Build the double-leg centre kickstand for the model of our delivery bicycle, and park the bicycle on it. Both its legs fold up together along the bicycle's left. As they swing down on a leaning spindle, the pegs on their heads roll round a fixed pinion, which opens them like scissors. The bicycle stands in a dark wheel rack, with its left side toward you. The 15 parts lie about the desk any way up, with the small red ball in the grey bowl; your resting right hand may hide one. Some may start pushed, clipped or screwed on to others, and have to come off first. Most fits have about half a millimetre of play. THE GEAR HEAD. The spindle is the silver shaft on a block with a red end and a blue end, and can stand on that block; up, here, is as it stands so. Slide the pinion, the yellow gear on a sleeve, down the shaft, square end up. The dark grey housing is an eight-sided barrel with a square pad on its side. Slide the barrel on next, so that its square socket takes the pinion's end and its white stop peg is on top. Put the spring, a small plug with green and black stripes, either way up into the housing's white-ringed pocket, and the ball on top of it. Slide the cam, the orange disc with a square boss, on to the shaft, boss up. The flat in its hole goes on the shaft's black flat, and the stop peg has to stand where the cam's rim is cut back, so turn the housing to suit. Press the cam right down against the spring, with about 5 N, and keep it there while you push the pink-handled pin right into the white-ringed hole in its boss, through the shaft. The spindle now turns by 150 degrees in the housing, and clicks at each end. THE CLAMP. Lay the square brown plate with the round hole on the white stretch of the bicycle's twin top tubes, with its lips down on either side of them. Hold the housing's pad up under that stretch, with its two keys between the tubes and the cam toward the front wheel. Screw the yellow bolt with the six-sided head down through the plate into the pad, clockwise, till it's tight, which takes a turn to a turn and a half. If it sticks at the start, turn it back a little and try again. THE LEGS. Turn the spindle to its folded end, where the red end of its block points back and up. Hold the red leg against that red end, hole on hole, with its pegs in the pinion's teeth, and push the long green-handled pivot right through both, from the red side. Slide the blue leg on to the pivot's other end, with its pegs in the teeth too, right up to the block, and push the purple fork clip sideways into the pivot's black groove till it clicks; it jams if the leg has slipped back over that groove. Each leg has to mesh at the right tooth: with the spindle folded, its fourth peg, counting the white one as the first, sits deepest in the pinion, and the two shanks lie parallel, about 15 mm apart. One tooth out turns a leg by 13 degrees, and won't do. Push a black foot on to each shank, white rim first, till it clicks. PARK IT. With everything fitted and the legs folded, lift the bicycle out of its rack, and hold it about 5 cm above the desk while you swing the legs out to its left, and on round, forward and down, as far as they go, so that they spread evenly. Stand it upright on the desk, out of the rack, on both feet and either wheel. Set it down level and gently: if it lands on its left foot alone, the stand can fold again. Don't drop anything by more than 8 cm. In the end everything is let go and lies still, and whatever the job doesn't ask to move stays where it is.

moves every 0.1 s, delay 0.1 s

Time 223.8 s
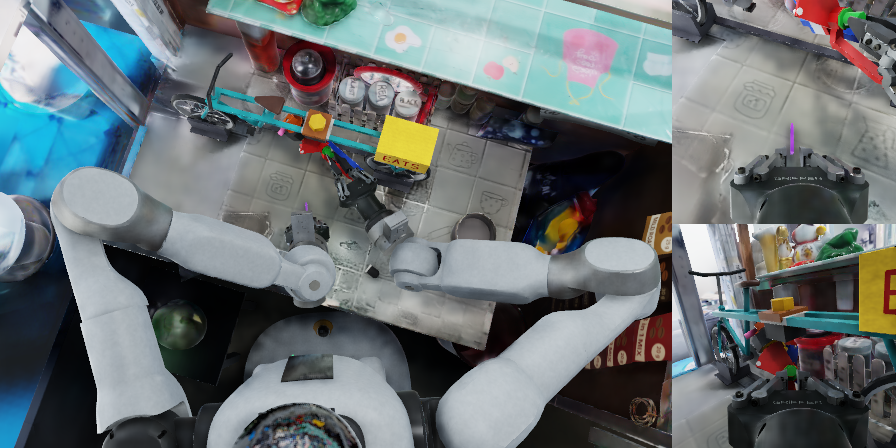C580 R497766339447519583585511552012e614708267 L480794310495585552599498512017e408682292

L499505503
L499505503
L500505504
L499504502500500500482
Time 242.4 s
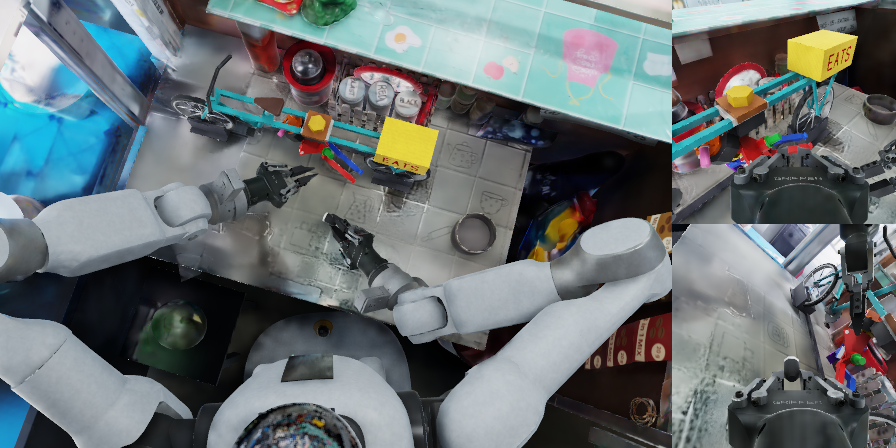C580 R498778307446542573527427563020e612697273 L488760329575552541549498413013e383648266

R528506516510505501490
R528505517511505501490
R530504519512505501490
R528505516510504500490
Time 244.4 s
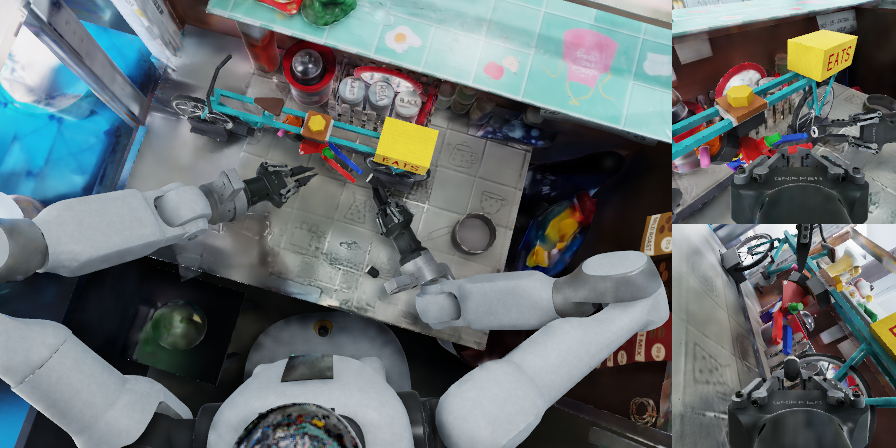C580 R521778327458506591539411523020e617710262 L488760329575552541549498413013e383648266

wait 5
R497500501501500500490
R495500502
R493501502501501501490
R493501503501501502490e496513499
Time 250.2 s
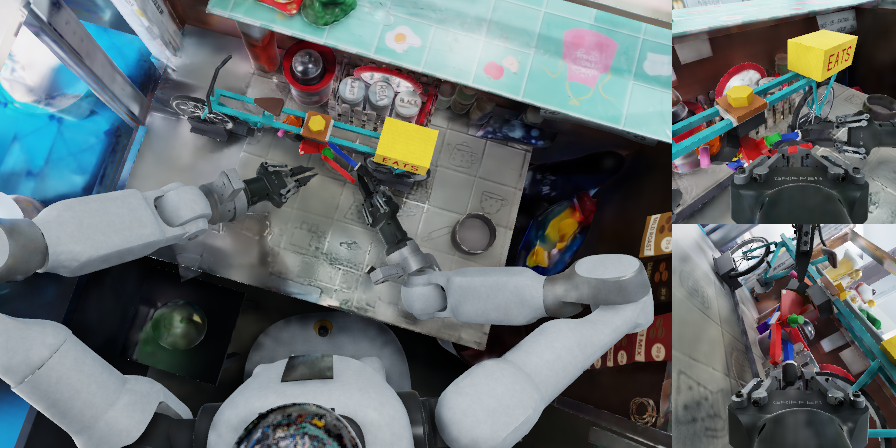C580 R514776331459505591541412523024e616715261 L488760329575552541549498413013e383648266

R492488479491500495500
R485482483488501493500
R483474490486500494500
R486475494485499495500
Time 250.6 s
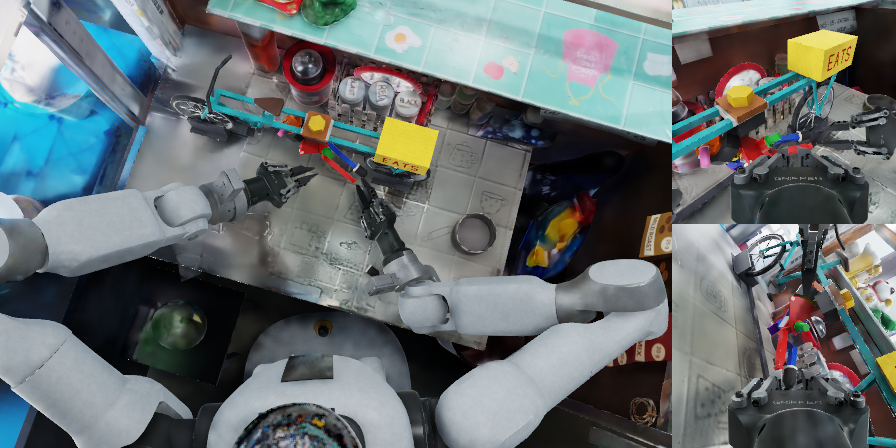C580 R511773324461522589532412536024e618710259 L488760329575552541549498413013e383648266

R493473499485500494500 L503501495500502501500
R496475500484499494500 L507501489500504502500
R496473501486498494500e488425528 L515502479499509505507
R497474503487498493500 L521502471499513507507
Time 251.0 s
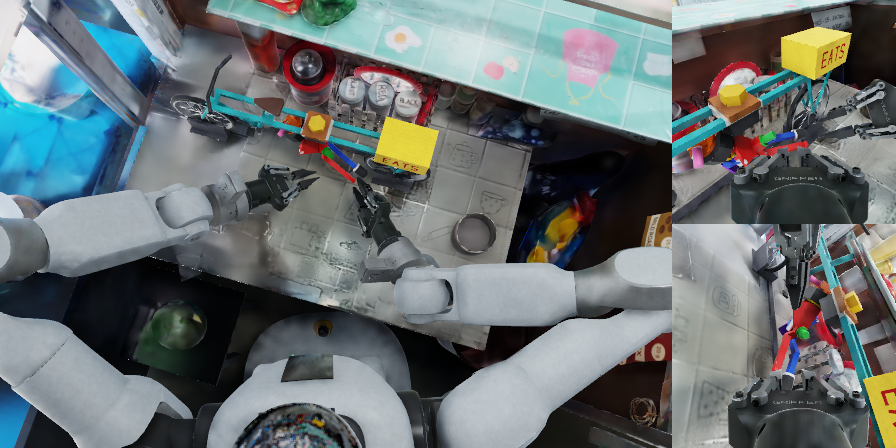C580 R510766323465548580525422557024e619694263 L490760326575554538546499411013e385647266

R496481503493498496500 L515500481500509505505
R498483504494499496500 L514501481500509505507
R501490498487499495500e485448503 L518503474500511506506e513492504
R498483504492498496500 L518501476500511505505e512494504
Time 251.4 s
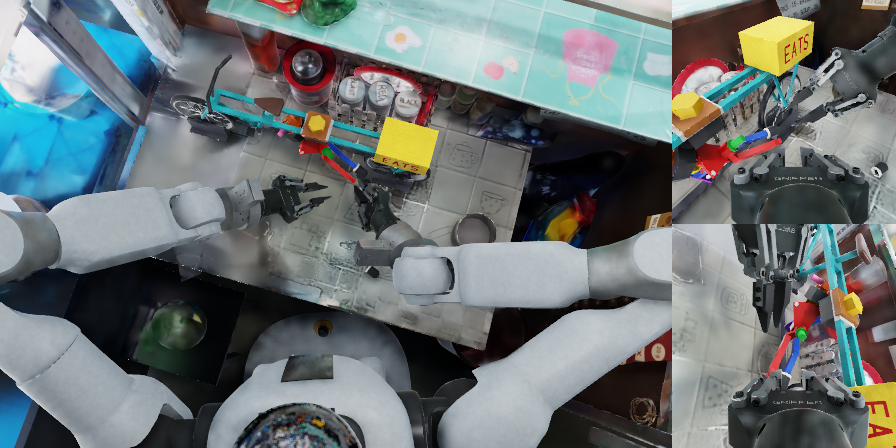C580 R509761323468564570519432571024e614673268 L497761317575560527533501406022e390642268

R500483507493500495500 L517501476499511506507
R501488502488500494500e479450498 L519502473500512507506
R500483507492499495500 L518500478500510505500
R502484508491500495500 L517503476499511506507
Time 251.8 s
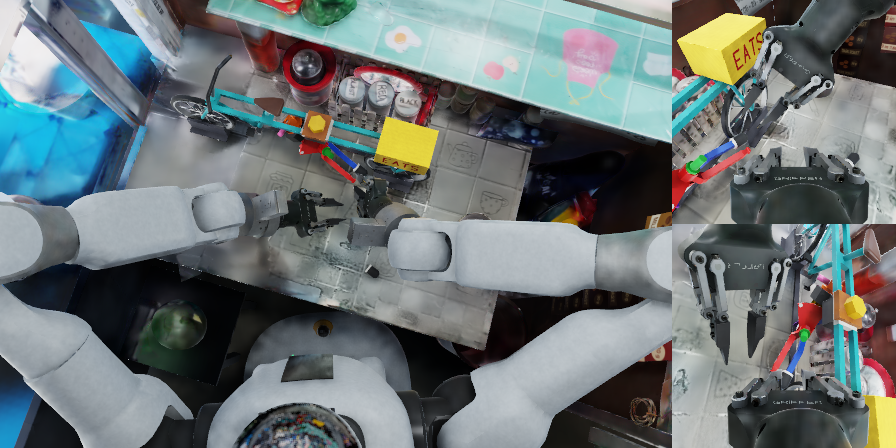C580 R509756323472576559513442581024e607654267 L504762307573567515517503402029e398639270

R502486503487500494500e476458493 L519503473500513507507
R500484508492500496500e475460494 L517500479500510506505e516496505
R501484508491500495500 L514505480500511505505e513502508
R503486502486500493500 L516510477500515505500
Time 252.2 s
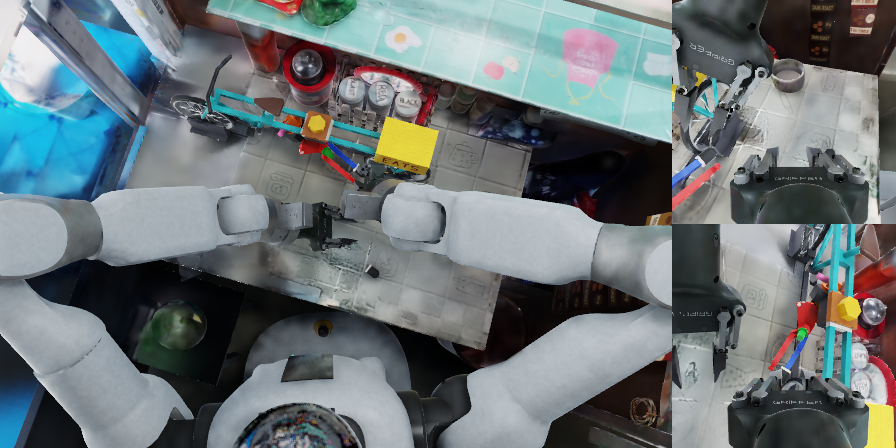C580 R510751323477586545509456589024e598639265 L511764297568573503502503400036e405637273

R501479508485500493500e461463497 L512518479500518505500
R501478508485500493500e455464498 L508522486500518504500e513521520
R502480510487500493500 L505525492499517503500e506529522
R502482508487500493500 L506524493499517501500
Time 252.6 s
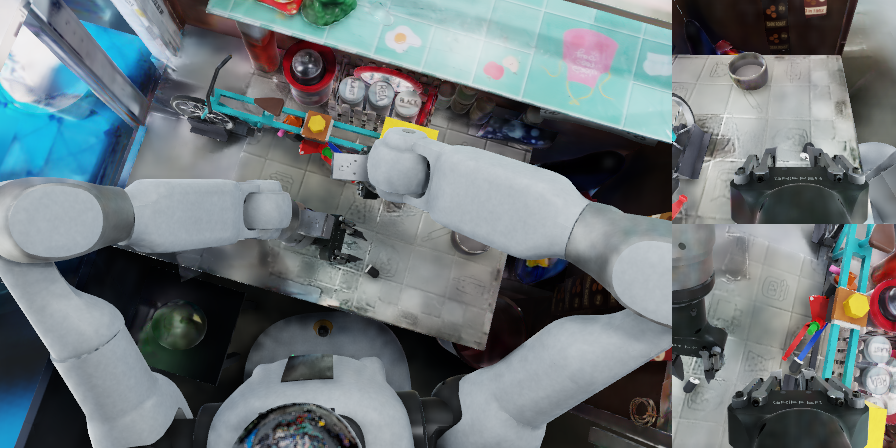C580 R510745323486596523505478597024e584627264 L515771288562577486476501403039e413642279

R501488507491500495500e461481501 L505524495500517501500
R500492508495501497500e465482497 L503522495500515502500e508526516
R502496504497500497500 L502517498500510502500e499527513
R501498504 L504511498500507500500
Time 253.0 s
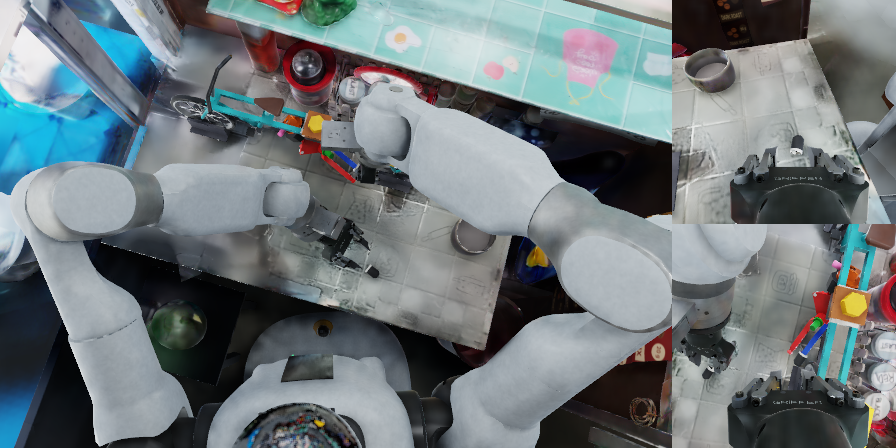C580 R510741325492599510504490599024e571620264 L517781285555579472454500411039e417652286

Re481489493 L503510498500508500500
Re478487491 L502510497500507501500e499519507
R502499501 L502509498500505501500e494521507
L503506498500504500500
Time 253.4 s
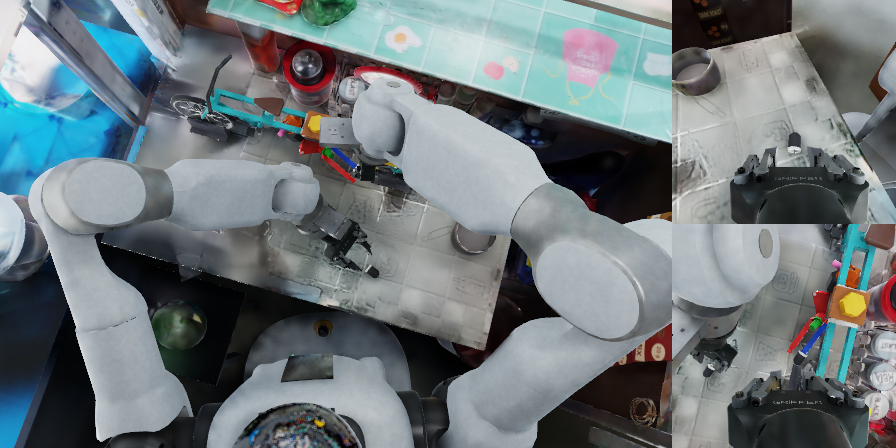C580 R511740325493599510503491599024e565617263 L517785283551580466445499416039e417658289

L502503500
Re484492494 L501504498500503500500e495514503
Re483492493 L501506497499505500500e494519505
R502499501 L502506498499504500500
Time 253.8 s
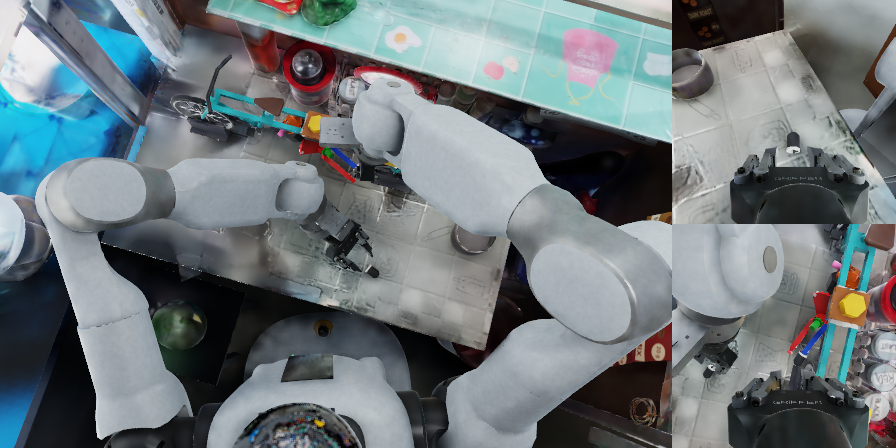C580 R510740325493599510503491599024e564616262 L517787282548580464441499419039e416663290

L502502501
hold
hold
hold
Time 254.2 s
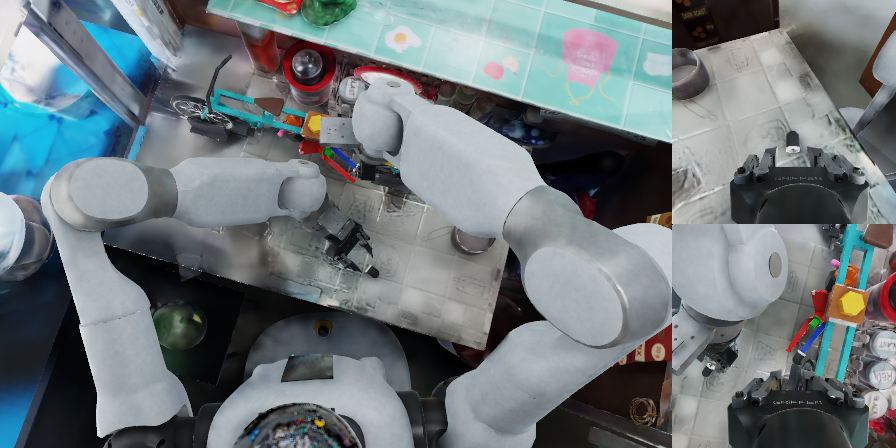C580 R511740325493599510503490599024e562616261 L518788282548580463439499420039e416666291

hold
hold
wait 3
L504506497
L506511495
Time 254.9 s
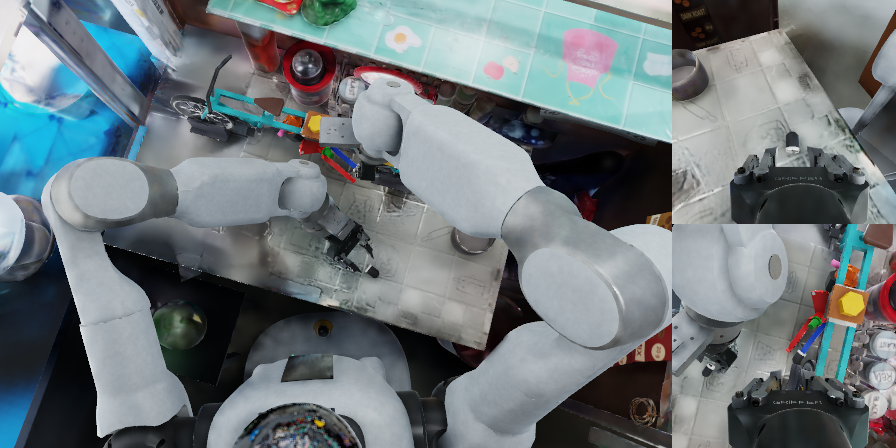C580 R511740325493599510503490599024e562615261 L518788282548580462439499421039e416666291

L505509496e496517503
L503508498500499500495e492519502
L504507498500499500495
L504507498
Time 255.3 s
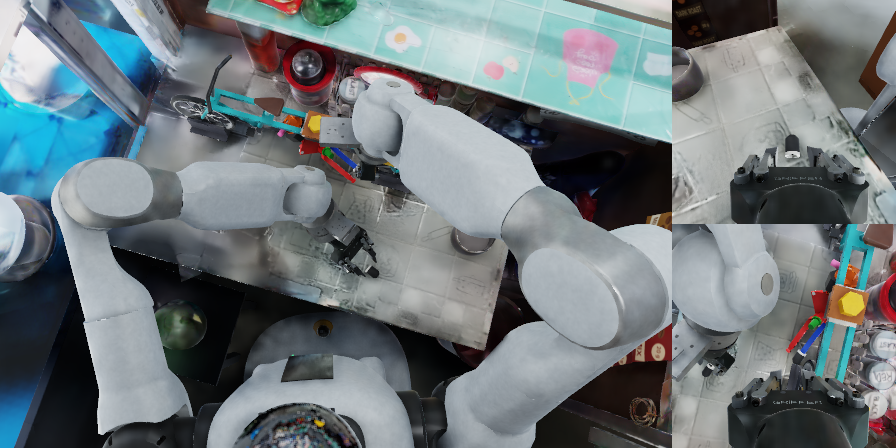C580 R511740325493599510503490599024e562615261 L520792280547580462439499421037e416672292

L504506498e496514502
L503506498e493517501
L503504498
L503504500
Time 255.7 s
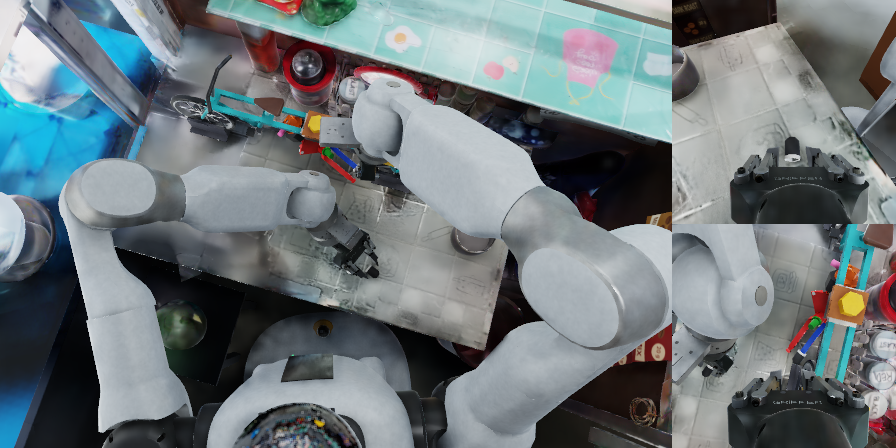C580 R511740325493599510503490599024e562615261 L522795279547580462439499421035e415676293

L502505500
L501503499500499500472e497508500
L500502500500499500472e496506500
L499500500500500500481
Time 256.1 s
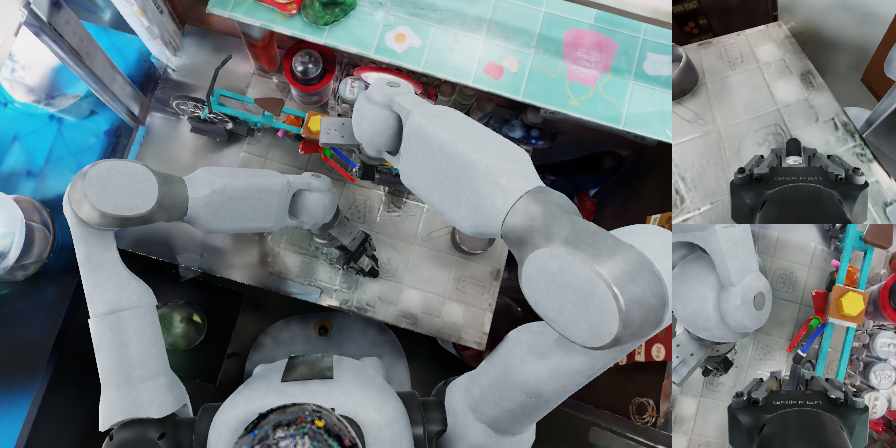C580 R511740325493599510503490599024e562615261 L522796279547580463439499421023e415678293

L499500501500500500489
L499500501500500500489
L499500501500500500489
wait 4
L500495502
L500489503502500499490
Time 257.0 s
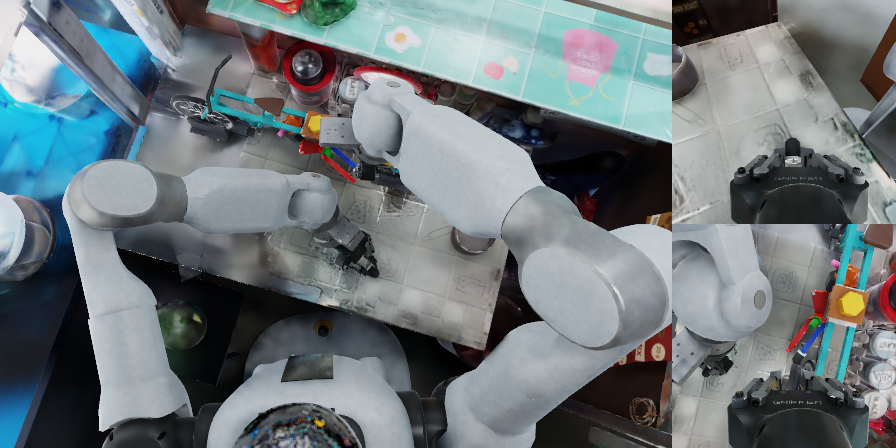C580 R511740325493599510503490599024e562615261 L522796278547580462439499421019e414678293

L501485509506500496490
L501484513509501494490
L500488517513502492490e477497492
L501491521515502490490e475501492
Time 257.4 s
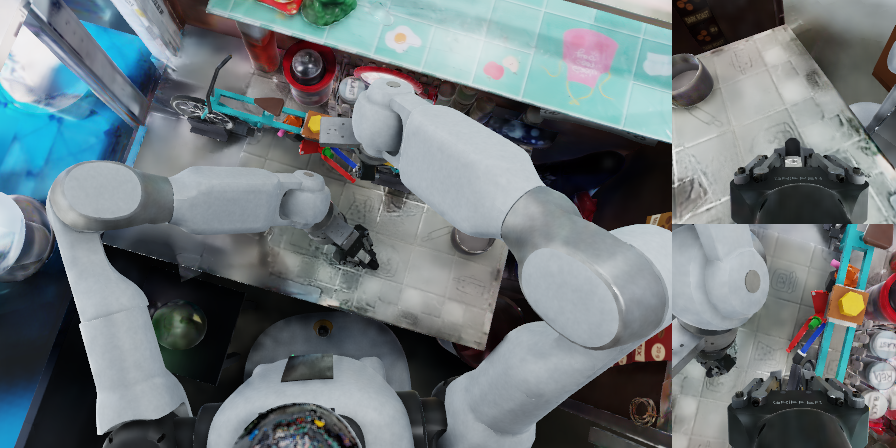C580 R511740325493599510503490599024e562615261 L522791284552580471439511422019e410675291

L501493519515501490490
L500495519515501491490
L500494519515502491490
L500494521515502490490
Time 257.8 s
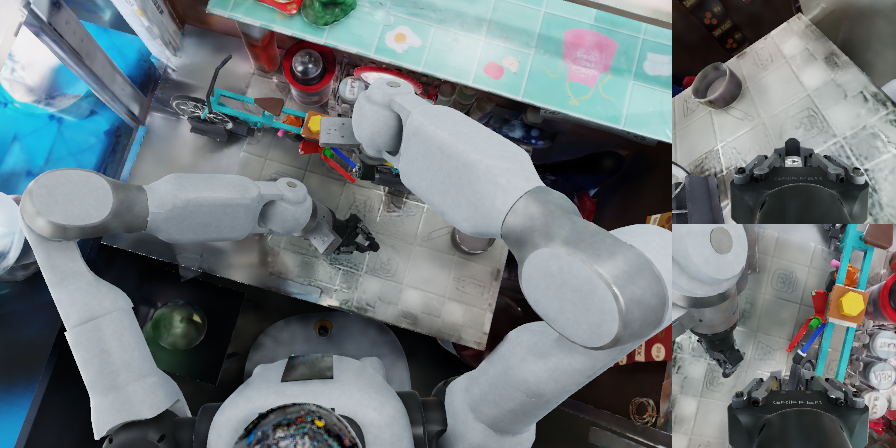C580 R511740325493599510503490599024e562615261 L522787294562577488440537429019e401675288

L500495521515502490490
L499496521515501491490
L499496519515501491490
L499496520515502490490
